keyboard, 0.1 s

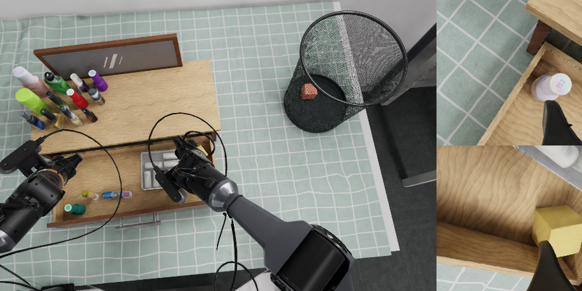R -51 755 184, -4 94 34, -61 -29 74, 43. L -376 723 149, -32 87 38, 76 0 66, 27. Camera 842, 1 96 28, 100 -1 0

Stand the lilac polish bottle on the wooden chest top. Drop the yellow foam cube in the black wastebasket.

R> x1 L> f2 w1
